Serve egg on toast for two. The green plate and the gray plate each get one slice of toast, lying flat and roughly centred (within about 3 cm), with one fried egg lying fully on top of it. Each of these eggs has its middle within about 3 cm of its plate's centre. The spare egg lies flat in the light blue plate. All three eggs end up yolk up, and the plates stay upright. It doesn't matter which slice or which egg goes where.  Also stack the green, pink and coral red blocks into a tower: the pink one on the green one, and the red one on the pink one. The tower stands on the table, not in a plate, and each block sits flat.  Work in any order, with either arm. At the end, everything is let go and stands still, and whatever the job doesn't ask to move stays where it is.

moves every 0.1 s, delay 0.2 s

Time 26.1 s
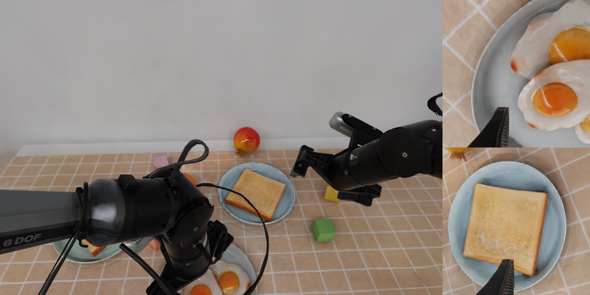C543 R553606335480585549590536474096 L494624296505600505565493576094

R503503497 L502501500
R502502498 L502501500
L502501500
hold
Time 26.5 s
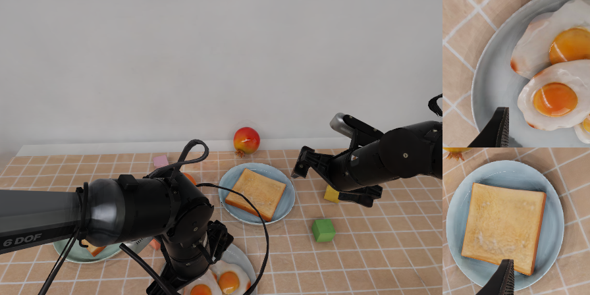C543 R554606335480585549590536474096 L494624296505600505565493576094

hold
hold
hold
hold
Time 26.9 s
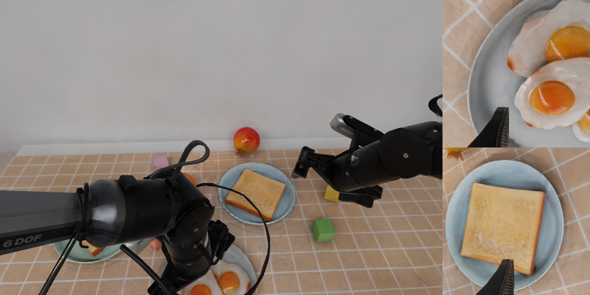C543 R554606335480585549590536473096 L495624297506600506565492576094

L499501499
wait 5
L499504499
L499507499
L500507500
L500507500
L500507500
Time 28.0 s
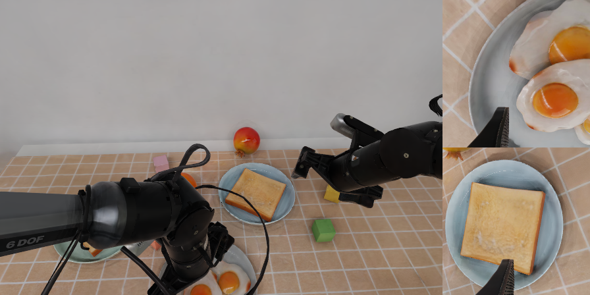C543 R554606335480585548589536473096 L494626296505600506565492576094

L500506500
L500507500
L500508500
L500507500
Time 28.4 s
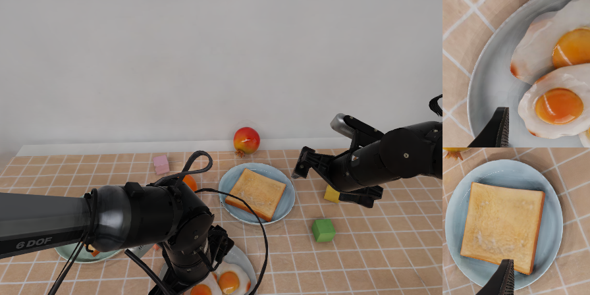C543 R554606335480585548589536473096 L494628296505600506565492576094

L500507500
L500507500501500500500
L500506500
L500507500
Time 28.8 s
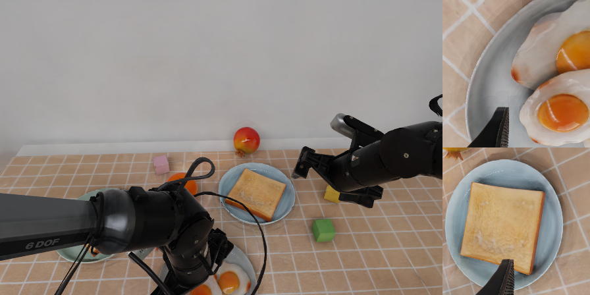C543 R554606335480585548589536473096 L494630296505600506565492576094

L500508500
L500507500
L501507500
L501508500
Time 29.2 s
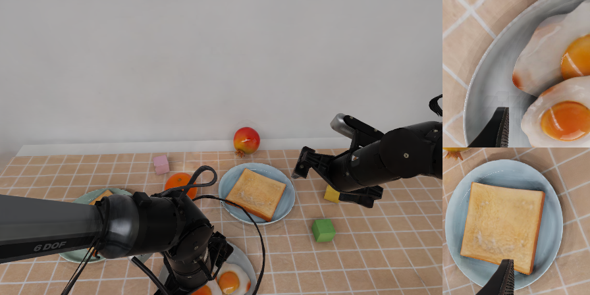C543 R554606335480585548589536473096 L494633296505600506565492575094

L500507500
L500507500
L500507500
L500506500
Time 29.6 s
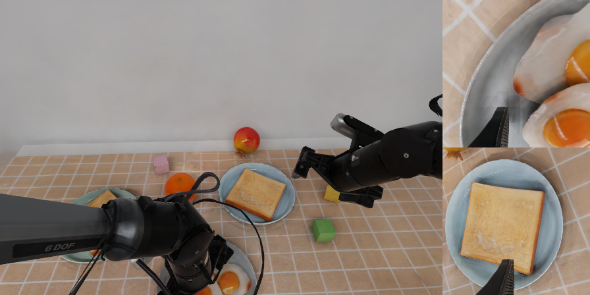C543 R554606335480585548589536473096 L494635296505600506565492575094

L500507500
L500500500
hold
hold
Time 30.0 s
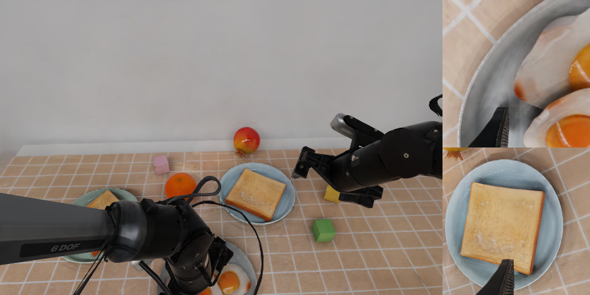C543 R554606335480585548589536473096 L494636296505600507565492575095

hold
L500501500
hold
L500501500500500500495
L500501500500500500495
L500501500500500500492
L500501500500500500492
L500501500500500500492
L500501500500500500492
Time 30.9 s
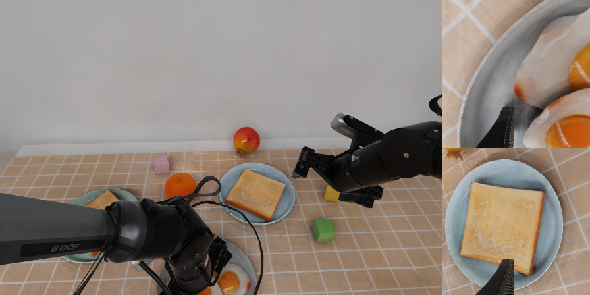C543 R554606335480585548589536473096 L494636296505600507565492575084

L500501500500500500492
L500501500500500500492
L500500500500500500492
L500500500500500500492
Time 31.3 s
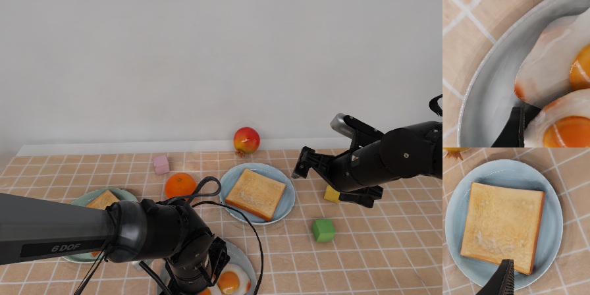C543 R554606335480585548589536473096 L494636296505600507565492575075

L500500500500500500495
L500501500500500500506
L497489502
L494478504
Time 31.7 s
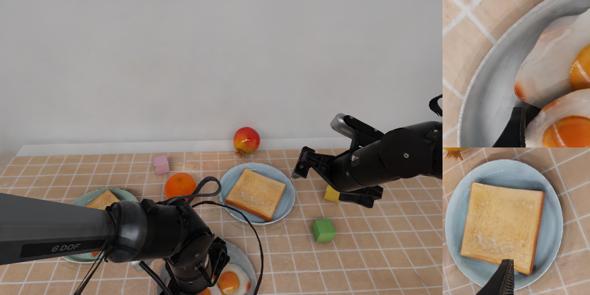C543 R554606335480585548589536473096 L494636296505600507565492575075

L482473511500500502500
L473469518499501502500
L461472527499501502500
L452476532499502503500
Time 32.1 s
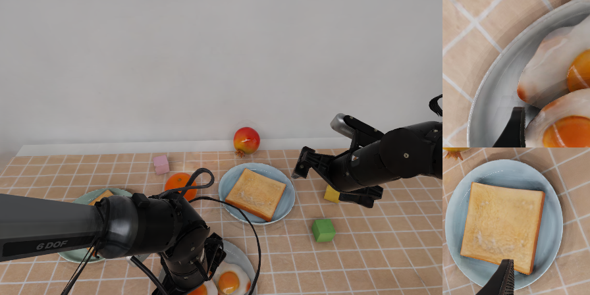C543 R554606335480585548589536473096 L490632298504600506565493575075

L446481535498502502500
L444483537498502502500
L443484537497502501500
L443486537497502501500
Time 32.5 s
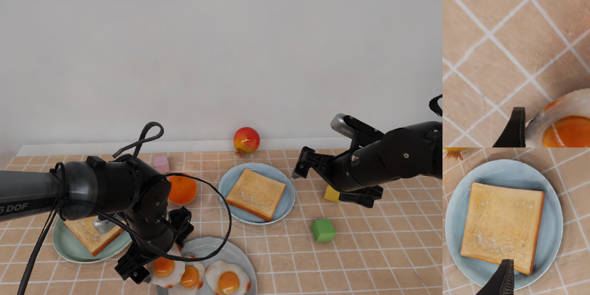C543 R554606335480585548589536473096 L475628308500600504566497575075

L443491536496503500500
L443494536496503500500
L448496533496503499500
L453497530496503499500
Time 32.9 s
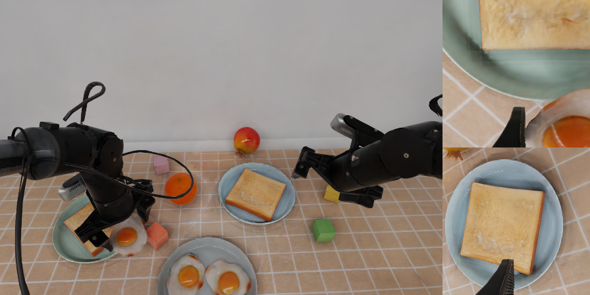C543 R554606335480585548589536473096 L453626322499600501568500573075

L467497521497502499500
L478496514498502499500
L489495507
L496494504
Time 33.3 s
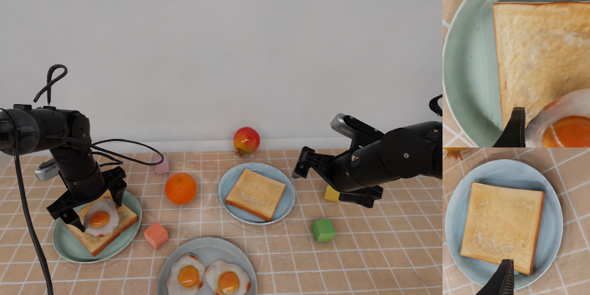C543 R554606335480585548589536473096 L440627330499600498569503572075

L500494502
L500493501
L501493501
L500493501
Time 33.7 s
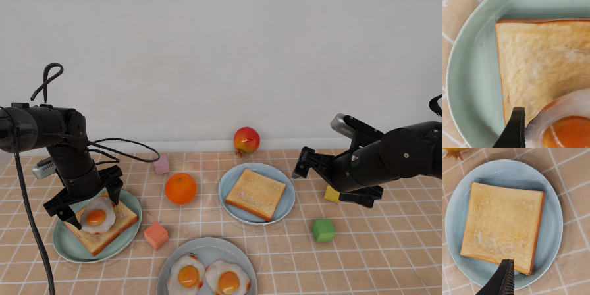C543 R554606335480585548589536473096 L439627331499600497570503571075

L500493501
L501493501
L501493501
L501493501
L501493501
L501493501
L500494501
L500496501
L500497501
L500497501
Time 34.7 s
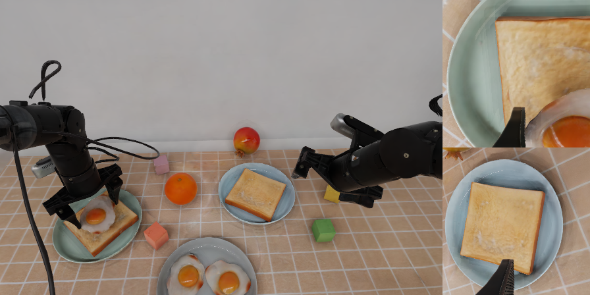C543 R554606335480585548589536473096 L439626331500600496570503571075

L500497501
L500497501
L500497501
L500498501
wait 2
L498501502
L497503502
L497504503
L497506503
L496508504
L496508504
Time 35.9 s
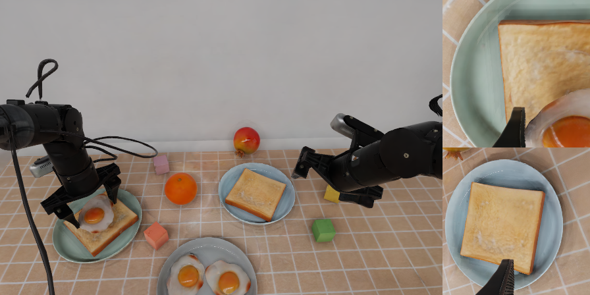C543 R554606335480585548589536473096 L438626331500600496570503571075

L496510504
L497510505
L498509505
L498510505
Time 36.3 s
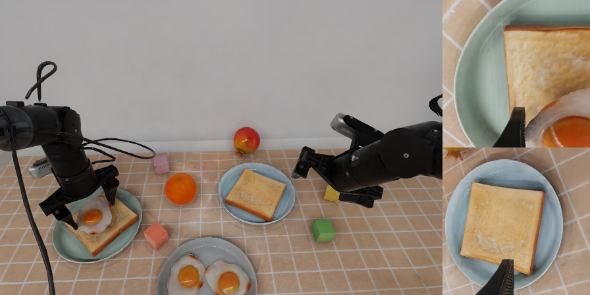C543 R554606335480585548589536473096 L437628331500600496570503571075

L499512504
L499511503
L500512503
L500513501
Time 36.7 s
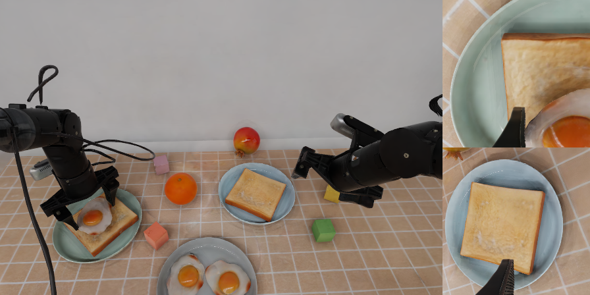C543 R554606335480585548589536473096 L436629332500600496570503571075

L500513500
L500513499
L500515498
L500514497
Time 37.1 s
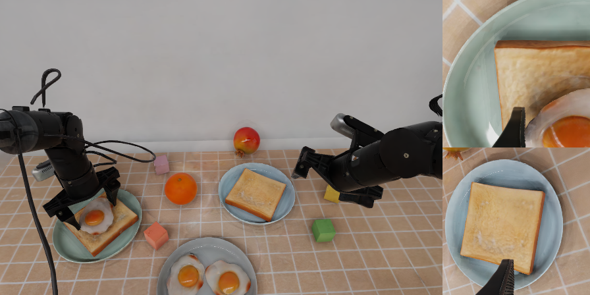C543 R554606335480585548589536473096 L436631333500600497570502571075

L500515497
L500515498
L500514498
L500512497
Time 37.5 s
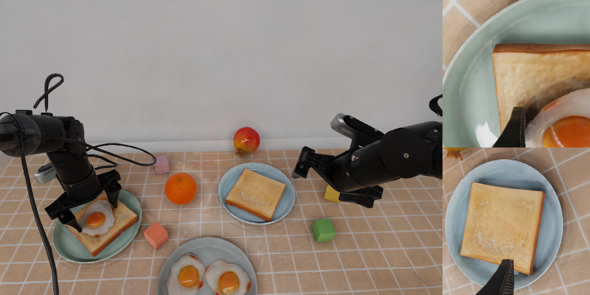C543 R554606335480585548589536473096 L436633333500600497570502571075

L500510497
L500500500
hold
hold
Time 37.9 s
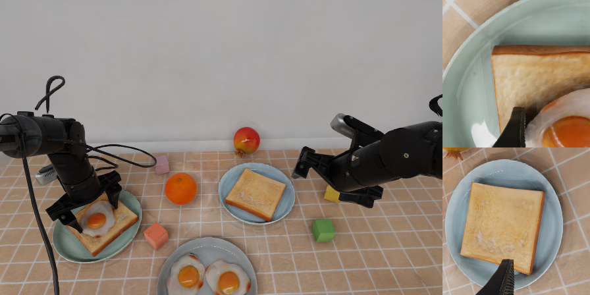C543 R554606335480585548589536473096 L436634333500600497570502571075

L500502499
L500503499
L500502500
L500502500
hold
L500502499500500500514
L500502499500500500513
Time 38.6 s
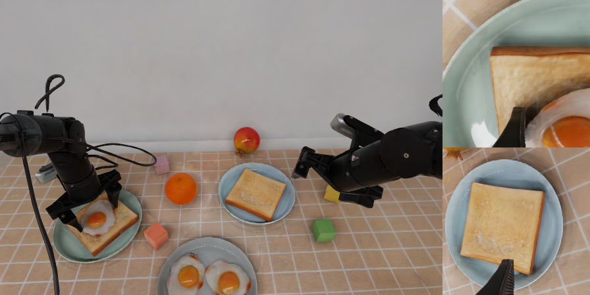C543 R554606334480585548589536473096 L436633333500600498570502571075

L500502499500500500508
L500502499
L500502499
L500502499
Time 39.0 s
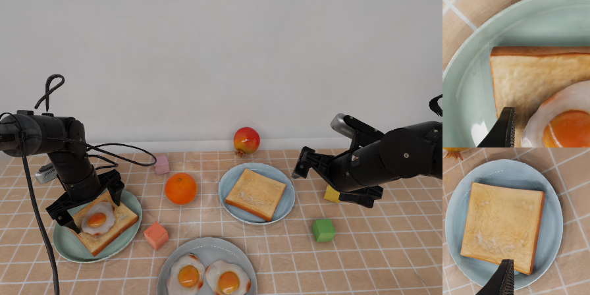C543 R554606334480585548589536473096 L436633333500600498570502571087

R481506490498488495500 L500491497502501500500
R462511481496476490500 L500479495504501500500
R447516473494466487500 L499468491511503500506
R443518473494462485500 L499462489517504500506
R443517473495461485500 L498459486525505501506
R443517473496461485500 L498456485531506501500
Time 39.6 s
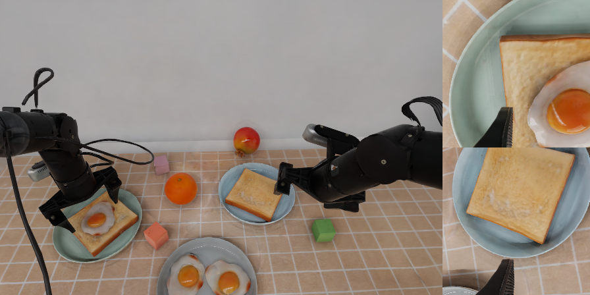C543 R540610327477590537597525499096 L436625330500600506572496569092

R443517473496461486500 L498458486532506502500
R443517473496461486500 L498460487530506502500
R444517473497461487500 L499469492523505502500
R444517473497461487500 L499477495517504502500
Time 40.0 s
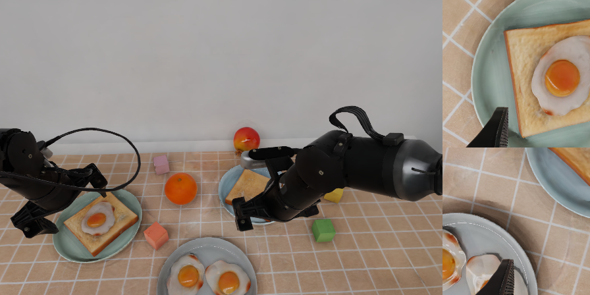C543 R522615319478595521591512540096 L436613324500593537576476560095

R445518473497461487500 L500487500510502501500
R445518472497461487500 L500493501506501500500
R450516474497464488500 L500496502503500500500
R455515476497467490500 L500496502
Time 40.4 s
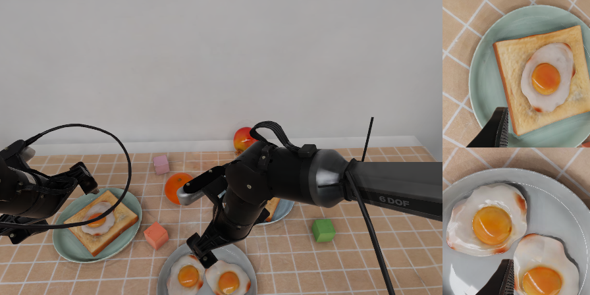C543 R503621311484598508567505574096 L435608322501588548578470554095

R467511483498475492500 L500496502
R477508488499482494500 L500496502
R488505493500490497500 L499496502
R494503496500495498500 L499497502
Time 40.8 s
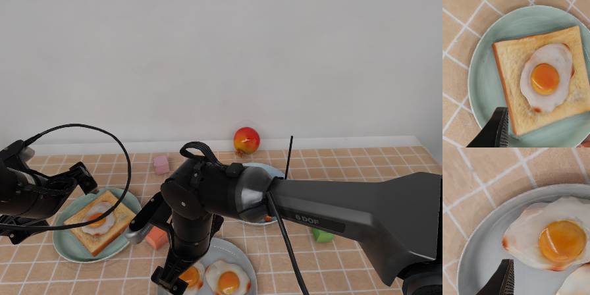C543 R490625305491600501541503591096 L435608322501588548578469554095

R497502499 L500497502
R497502499 L500497502
R498502499 L500497502
R498502499 L500497502
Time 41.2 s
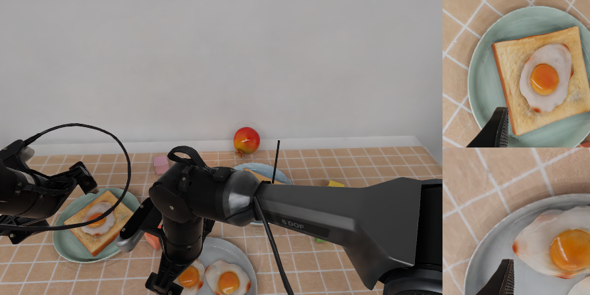C543 R489625304492600500538503592096 L435608322501587549578469554095

R498502499 L500497502
R498501500 L499497502
R498501499 L499498502
R498501499 L500499502
R498501499
R498501500
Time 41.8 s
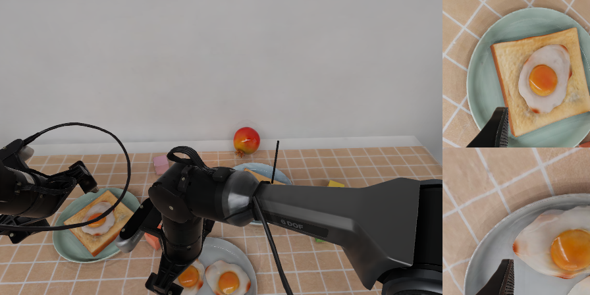C543 R489625304492600500538503592096 L435608322501587549578469554095

R498501500
R498501500
R498501500
R498501500
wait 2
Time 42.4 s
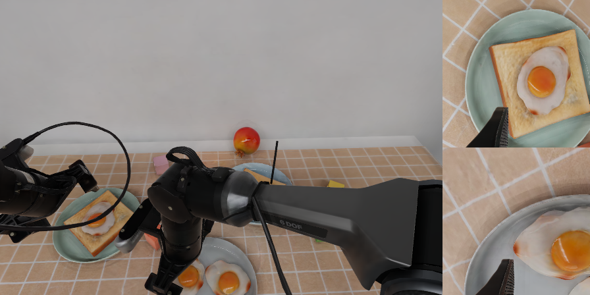C543 R489625304492600500538503593096 L435608323501587550578468554095

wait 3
R500503499
R500506499499500498500
R501507499
R501509498498501497500
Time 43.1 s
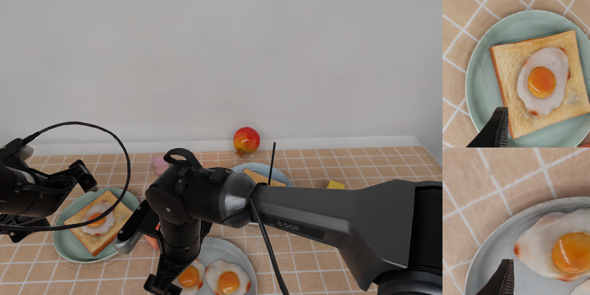C543 R489626304493600501537502593096 L435608323501587550578468554095

R501508498498501497500
R501507498498501497500
R501508499
R501508499499501498500
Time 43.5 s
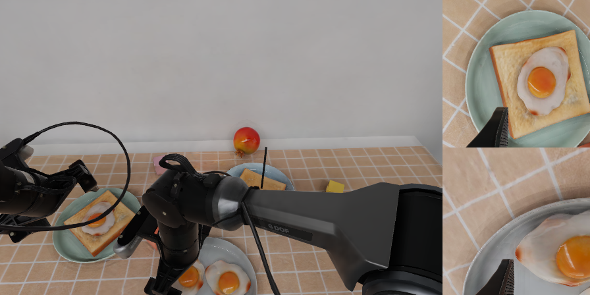C543 R489629304496600499537503593096 L435608323501587550578468554095

R500507499
R500508500
R500508500
R500508500
